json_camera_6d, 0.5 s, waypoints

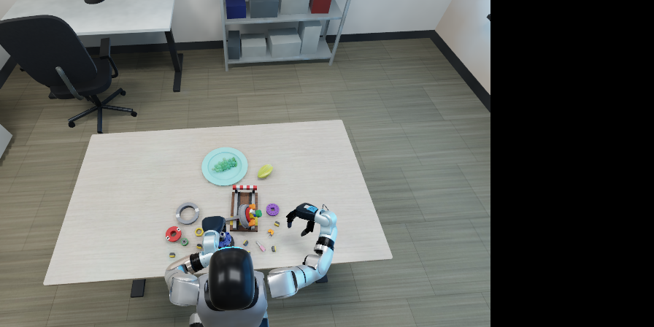R 208 271 1102, -47 88 10, -81 -47 35, 46, tips -56 55 113, -54 110 120, -62 49 36. L -97 298 1132, 16 61 78, 19 -79 58, 20, tips 1 68 122, 1 97 129, 42 42 54. Camera 1215, -1 -56 -83
{"right": {"position": [0.208, 0.271, 1.102], "rotation": [-0.350, -0.085, -0.933, -0.811, -0.472, 0.347], "gripper": 0.046, "thumb": [-0.056, 0.055, 0.113], "index": [-0.054, 0.110, 0.120], "middle": [-0.062, 0.049, 0.036]}, "left": {"position": [-0.097, 0.298, 1.132], "rotation": [-0.969, -0.052, 0.243, 0.188, -0.792, 0.581], "gripper": 0.020, "thumb": [0.001, 0.068, 0.122], "index": [0.001, 0.097, 0.129], "middle": [0.042, 0.042, 0.054]}}

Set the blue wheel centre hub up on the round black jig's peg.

{"right": {"position": [0.208, 0.271, 1.102], "rotation": [-0.350, -0.086, -0.933, -0.810, -0.472, 0.348], "gripper": 0.043, "thumb": [-0.056, 0.054, 0.113], "index": [-0.055, 0.111, 0.120], "middle": [-0.062, 0.049, 0.036]}, "left": {"position": [-0.097, 0.310, 1.138], "rotation": [-0.972, -0.017, 0.235, 0.152, -0.807, 0.571], "gripper": 0.002, "thumb": [0.001, 0.068, 0.122], "index": [0.001, 0.097, 0.129], "middle": [0.042, 0.042, 0.054]}}
